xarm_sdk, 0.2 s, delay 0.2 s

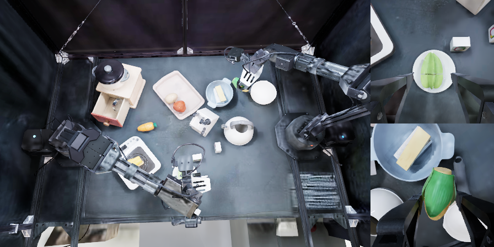R 204 -225 103, 1 24 -97, 83 -55 -13, 44. L -163 20 94, 50 8 -86, 12 -99 -2, 53. Camera -275 18 974, 34 -1 -94, -3 -100 0
right.set_servo_cartesian([203.8, -225.3, 102.7, -172.5, -11.5, 55.0])
right.set_gripper_position(590)
left.set_servo_cartesian([-163.1, 19.7, 93.5, -178.5, -30.6, 5.9])
left.set_gripper_position(720)

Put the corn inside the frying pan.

right.set_servo_cartesian([199.8, -279.4, 83.4, -172.0, -9.9, 55.3])
right.set_gripper_position(0)
left.set_servo_cartesian([-163.2, 19.4, 93.6, -178.5, -30.7, 5.9])
left.set_gripper_position(739)
